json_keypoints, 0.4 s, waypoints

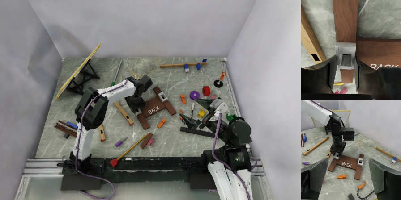R 166 -181 327, 71 70 9, 69 -71 12, 87. L 311 51 33, 18 13 -98, 50 -87 -2, 34. Camera -180 -11 963, 51 -2 -86, -1 -100 1
{"right": {"points": [80.9, -265.3, 316.3, 129.1, -143.3, 320.9, 202.6, -219.3, 334.1]}, "left": {"points": [289.2, 35.7, 150.0, 324.5, 27.6, 32.4, 297.3, 74.6, 33.5]}}

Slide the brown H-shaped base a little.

{"right": {"points": [80.9, -265.3, 316.5, 129.1, -143.3, 321.1, 202.6, -219.4, 334.3]}, "left": {"points": [301.6, 39.1, 151.9, 333.1, 46.9, 35.9, 322.5, 63.8, 35.9]}}
